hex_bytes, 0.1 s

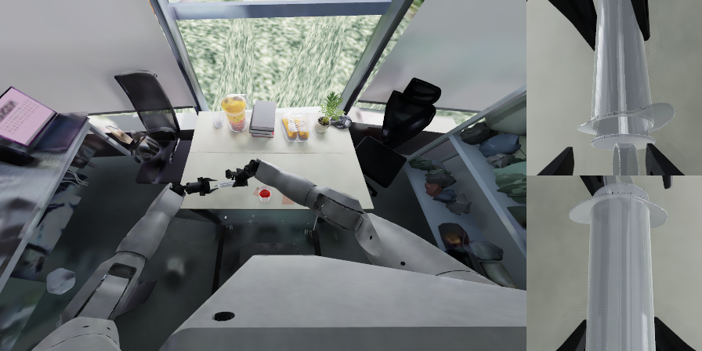R -171 819 344, -67 73 -13, -19 0 98, 37. L -273 811 331, 73 57 38, 14 42 -90, 43. Base. Camera 874, 1 90 44, 100 -1 0

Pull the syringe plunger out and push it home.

7D781F8527E3808804BAC85D7EF7AD7FD84A81282B800800800
